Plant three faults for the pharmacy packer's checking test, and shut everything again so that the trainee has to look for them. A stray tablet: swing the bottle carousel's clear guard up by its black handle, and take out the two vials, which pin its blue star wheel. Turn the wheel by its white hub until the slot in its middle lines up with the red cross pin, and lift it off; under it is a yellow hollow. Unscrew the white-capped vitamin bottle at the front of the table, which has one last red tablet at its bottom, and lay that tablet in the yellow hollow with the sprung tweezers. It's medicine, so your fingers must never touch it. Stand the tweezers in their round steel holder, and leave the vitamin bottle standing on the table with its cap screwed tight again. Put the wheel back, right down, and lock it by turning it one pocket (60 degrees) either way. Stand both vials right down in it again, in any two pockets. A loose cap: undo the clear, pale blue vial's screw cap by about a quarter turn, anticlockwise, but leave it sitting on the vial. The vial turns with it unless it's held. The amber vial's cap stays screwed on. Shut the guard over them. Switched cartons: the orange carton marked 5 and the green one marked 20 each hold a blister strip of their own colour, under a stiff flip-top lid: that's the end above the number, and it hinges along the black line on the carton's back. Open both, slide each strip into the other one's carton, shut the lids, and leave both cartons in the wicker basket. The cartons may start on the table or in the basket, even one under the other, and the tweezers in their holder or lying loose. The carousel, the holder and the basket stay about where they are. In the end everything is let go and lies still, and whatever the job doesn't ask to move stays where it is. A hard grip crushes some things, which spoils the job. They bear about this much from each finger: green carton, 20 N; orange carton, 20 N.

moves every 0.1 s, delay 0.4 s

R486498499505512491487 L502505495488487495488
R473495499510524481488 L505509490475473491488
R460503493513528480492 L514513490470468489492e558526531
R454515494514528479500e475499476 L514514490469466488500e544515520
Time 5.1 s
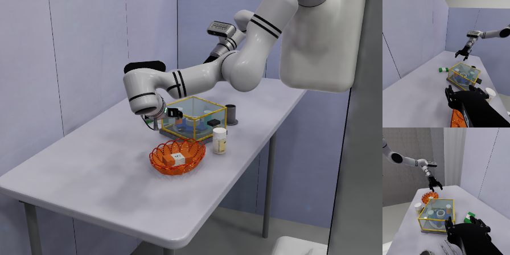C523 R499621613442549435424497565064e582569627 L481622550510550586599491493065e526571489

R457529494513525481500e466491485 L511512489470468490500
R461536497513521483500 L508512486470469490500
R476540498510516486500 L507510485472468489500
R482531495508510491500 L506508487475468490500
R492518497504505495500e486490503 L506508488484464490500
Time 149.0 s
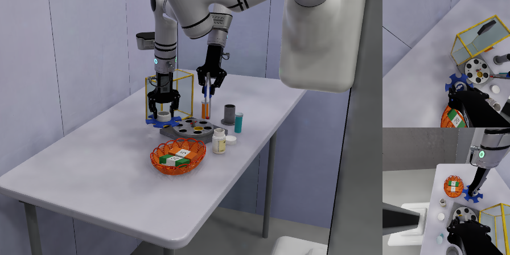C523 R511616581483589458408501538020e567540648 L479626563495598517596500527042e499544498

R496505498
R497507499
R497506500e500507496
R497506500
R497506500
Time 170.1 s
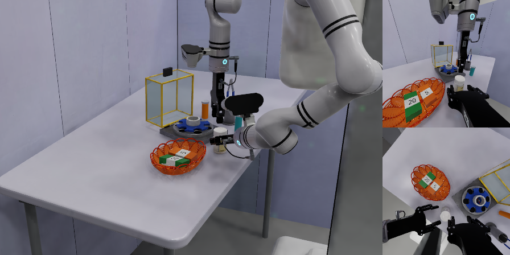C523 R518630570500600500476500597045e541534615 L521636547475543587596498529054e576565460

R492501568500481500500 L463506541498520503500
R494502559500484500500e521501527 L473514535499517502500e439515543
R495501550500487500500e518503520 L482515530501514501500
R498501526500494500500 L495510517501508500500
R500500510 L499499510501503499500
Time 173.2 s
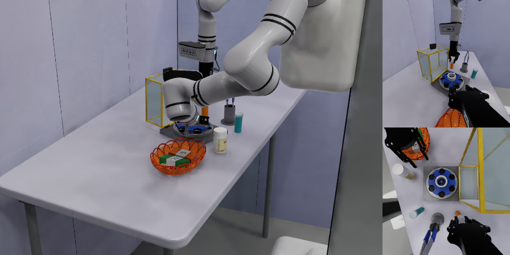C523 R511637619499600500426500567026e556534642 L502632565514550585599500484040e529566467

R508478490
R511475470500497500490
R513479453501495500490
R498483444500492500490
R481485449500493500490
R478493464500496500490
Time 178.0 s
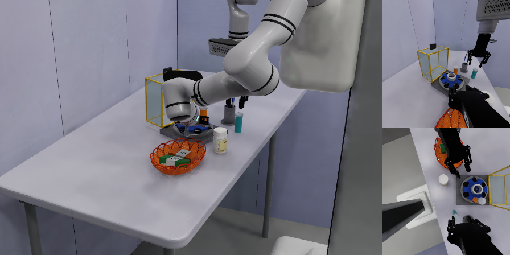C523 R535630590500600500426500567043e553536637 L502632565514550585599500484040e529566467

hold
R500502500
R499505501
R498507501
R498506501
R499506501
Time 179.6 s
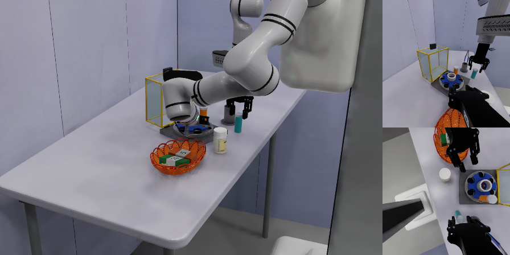C523 R536637590500600500426500567043e556541637 L502632565514550585599500484040e529566467

R500500500500500500491
R500500500500500500491
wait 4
R497488499
R495475498
R476472489500498501490
R461476482500497500490
R449482474500497501490
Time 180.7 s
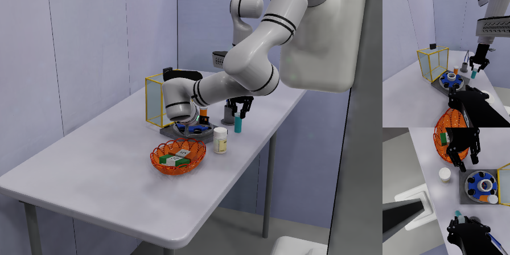C523 R536637590500600500426500567026e555541636 L502632565514550585599500484040e529566467

R449488472500497500490
R452493472500496500490
R456495473500497500490
R472502480499498500490e491502466
R486508487e497506479
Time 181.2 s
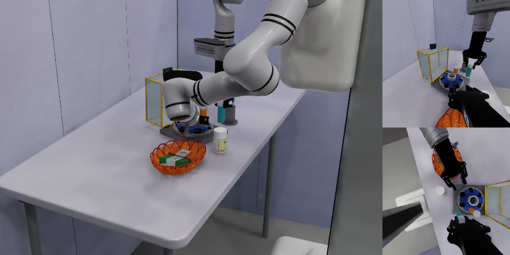C523 R520626583500600500423500564026e546535628 L502632565514550585599500484040e529566467

R496507495
R498502498
hold
hold
hold
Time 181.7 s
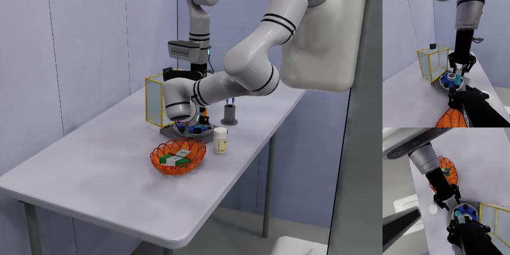C523 R504627574500600500421500561026e540534612 L502632565514550585599500484040e529566467

R500501499
R501502499
R501503499
R500504500
R500505500
R500505501
R501506501
R500506501
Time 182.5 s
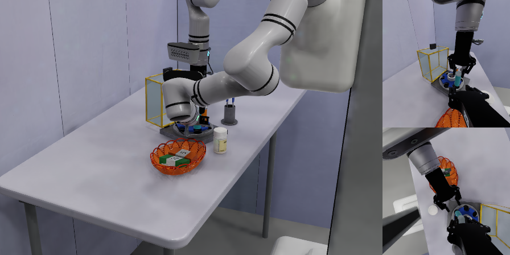C523 R504628574500600499421500561026e540534611 L502632565514550585599500484040e529566467

R500507501
R500507501
R501507501e499498497
R500504501e498496498
hold
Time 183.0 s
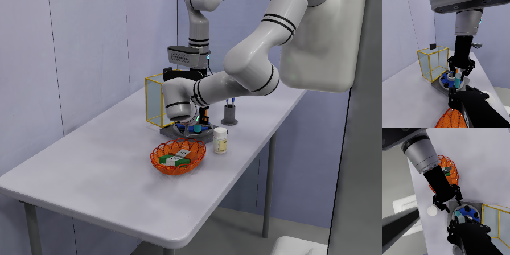C523 R504630574500600499421500561026e541535610 L502632565514550585599500484040e529566467

hold
hold
hold
L501505509
L503510517
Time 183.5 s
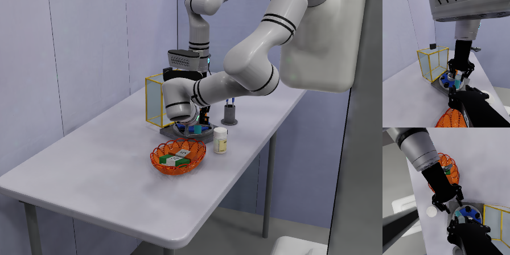C523 R504632574500600500421500561026e540535610 L502632565514550585599500484040e529566467

L504511522
L504511522
L503509518
L503508515
L501504508500500501475
L501501503500500501475
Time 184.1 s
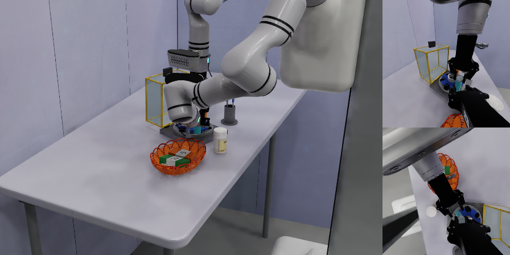C523 R504632574500600500421500561026e540535610 L503636571514550585599499484040e528568471

L500501500500500500484
L500502499500500500493
L500501499500500500493
L500501499500500500493
R500500500500476500490
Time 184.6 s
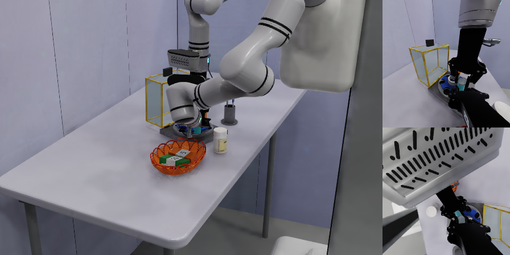C523 R504632574500600500421500561026e540535610 L504638576514550586599500484023e528570476

R500500500500453500490
R500500500501447500490
R500500500501448500490
R500500500500448500490
R500500500500448500490
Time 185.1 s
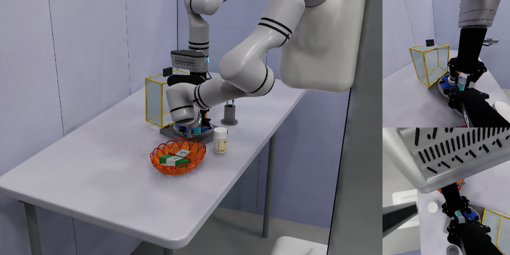C523 R504632574500600500408500540026e540535610 L504638576514550586599500484022e528570476

R500500501500448500490
R500500500500448500490
R500500500500471500490
R500500500500494500490
hold
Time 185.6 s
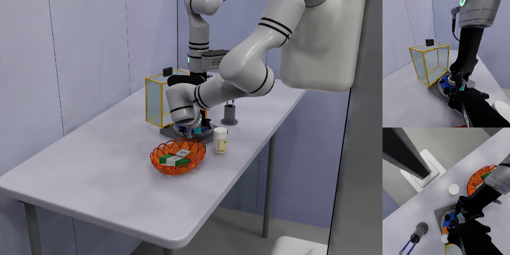C523 R504632574500600500417500444026e540534610 L504638576514550586599500484022e528570476

hold
R500500500500500500519
R500500500500500500519
R500500500500500500515
hold
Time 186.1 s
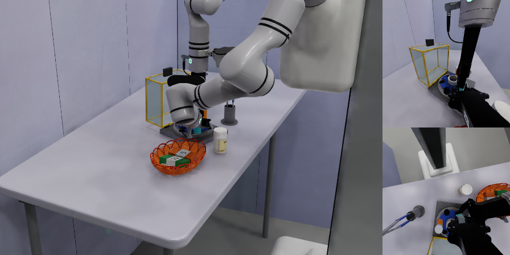C523 R504632574500600500442500419026e540533610 L504638576514550586599500484022e528570476

R498500498
R498500498
R498500498
R498487498 L500500500500500500517
R498474498 L500500500500500500517
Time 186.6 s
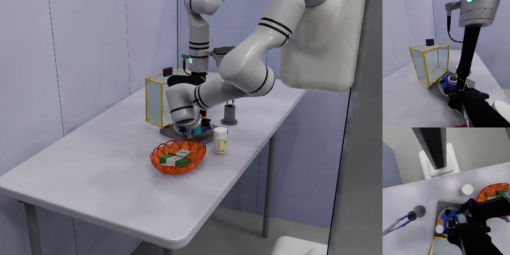C523 R504632574501600500442501419042e540533610 L504638575514550586599500484022e528570476

R506473510500516500500 L500500500500500500513
R514478523500532500500
R519479533500540500500
R519477537500544500500
R520476538501546500500
R521476538501546500500e521496539
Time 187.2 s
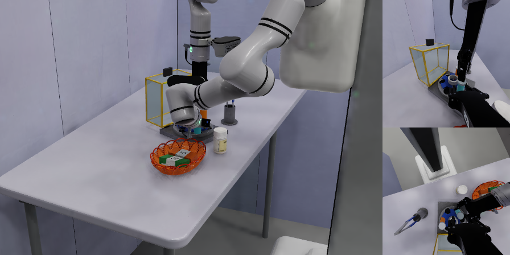C523 R506624576500600500429500430043e540528615 L504638575514550586599500484038e528570476

R522476537500546500500e523498538 L499495491
R522478539500546500500 L498489482
R520479536500542500500 L496488475
R519480531500538500500 L495488475
R511489518501521500500 L492479490499501501492
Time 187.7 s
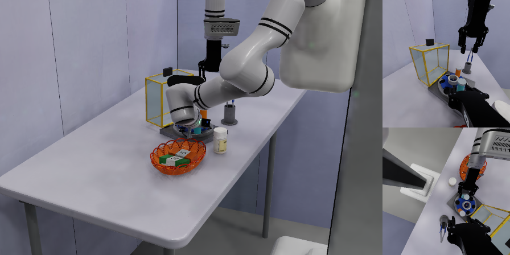C523 R517612592500600500400500506043e547523635 L504638575514550586599500484038e528569475

R504497507501505500500 L489469505499502502492
L482457519500504506495
L477452523499504507500
L471451529499505508500
L468454532499506509500e464480524
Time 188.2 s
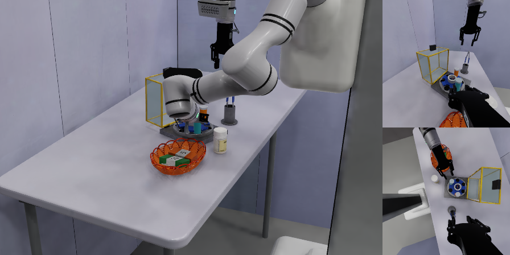C523 R525603606500600500421500561043e557520647 L502629568515550585599500483034e527565468

L465460538499507510500e464481537
L466466542499509511500
L471475539499512514500
L475481535499513516500
L489491521499508508500
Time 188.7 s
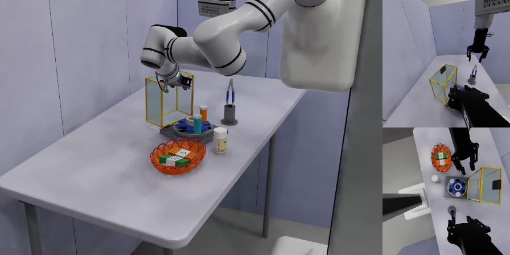C523 R525603606500600500420499561043e557520647 L488607581515553583596511476031e512555473

L500494510500503502500
L503500501
hold
hold
hold
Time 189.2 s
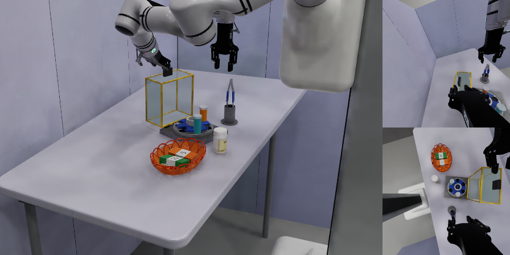C523 R525603606500600500420499561043e557520647 L476598596516558580587529461031e500546492

hold
L502506508
L504513515
L505512518
L504510516
L503508516
L504508516
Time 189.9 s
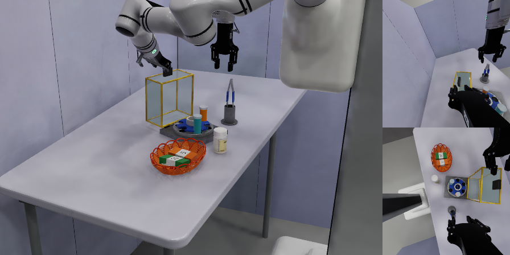C523 R525603606500600500420499561043e557520647 L477600597517558580587529461031e501546494

L503504510501501500491
L501501504501501500491
L500500501500500499494
hold
hold
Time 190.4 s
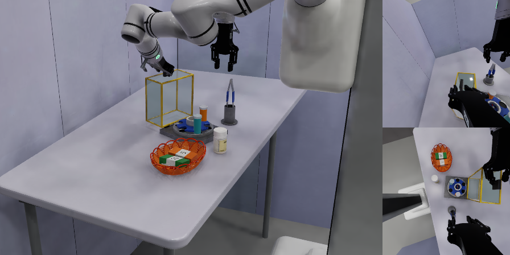C523 R525603606500600500420499561043e557520647 L478605604517558580587529461030e502548501

hold
L513497490502507506500
L525494478503514511500
L530501464503518514500
L535507459503520515500
L537515458503520514500
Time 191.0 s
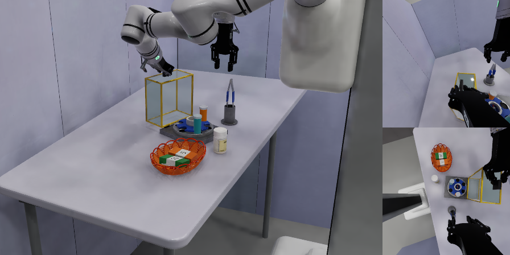C523 R525603606500600500420499561043e557520647 L480605605518557580586531459023e502548501

L537520459503520515500
L534526461504521516500
L532530464505522516500e519518486
L528533469506521516500e518518493
L526534475508521516500
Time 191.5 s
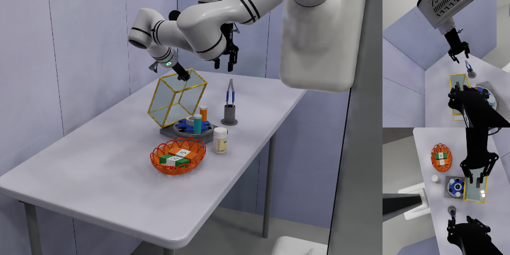C523 R525603606500600500420499561043e557520647 L496605590530556578556556439023e506553486

L521534479508520516500
L519534482509520516500
L515530487509518514500
L512528490508516512500
L509523494507514511500
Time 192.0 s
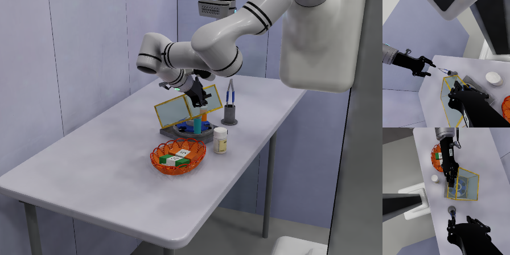C523 R525603606500600500420499561043e557520647 L510619575541557571508576435023e513560481

L507520496506512509500
L501506494503507505508
L496493492500502501508
L488484483500500500505
L484482477
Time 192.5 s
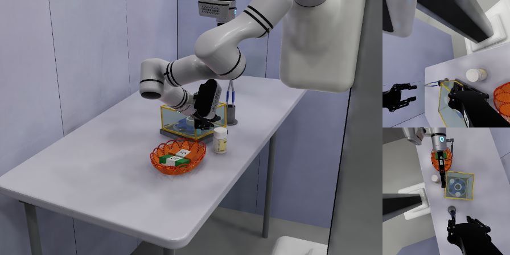C523 R525603606500600500420499561043e557520647 L516633569548557567470582451023e515563485

L487478474
L492475474
L497476474
L499478476
L500488485
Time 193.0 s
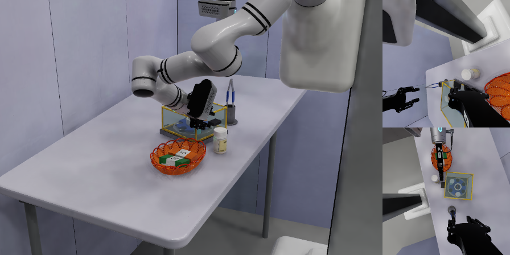C523 R525603606500600500420499561043e557520647 L512628562550557566466582455030e513561483

L498497494
L499501499
hold
hold
hold
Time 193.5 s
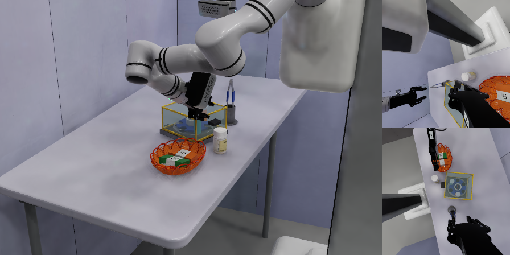C523 R525603606500600500420499561043e557520647 L512618553549557566466582454030e514557472

hold
hold
hold
hold
hold
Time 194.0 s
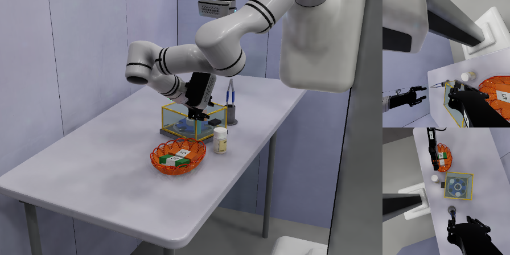C523 R525603606500600500420499561043e557520647 L512618553549557566466582454030e514557472

hold
hold
hold
hold
hold
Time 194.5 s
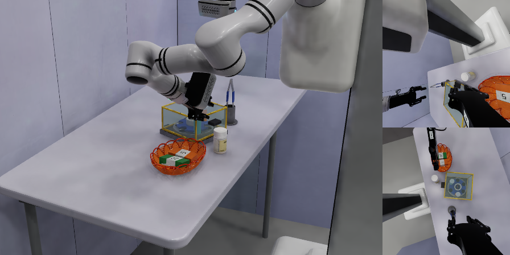C523 R525603606500600500420499561043e557520647 L511618553549557566466582454030e514557472

done
